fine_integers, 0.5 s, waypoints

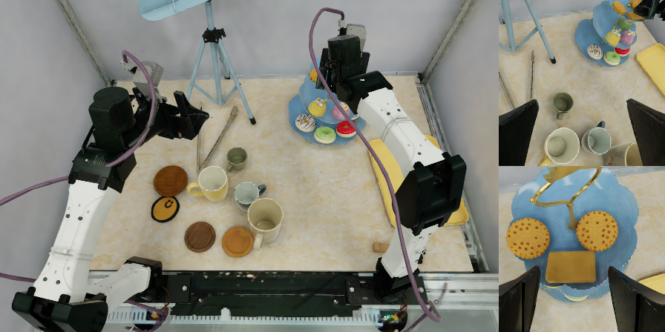R 505 -197 254, 84 -16 -52, -19 -98 0, 65. L 316 171 354, 79 -55 -26, -46 -82 34, 89. Camera -160 12 950, 49 4 -87, 1 -100 -4
50472,-19662,25445,26510,-2462,14831,6535,31577,17136,35397,21098,-2649,14417,8858

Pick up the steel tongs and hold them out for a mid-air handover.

47094,-18734,33410,26284,-820,16356,6532,37261,18748,29617,22938,-1027,15185,7306
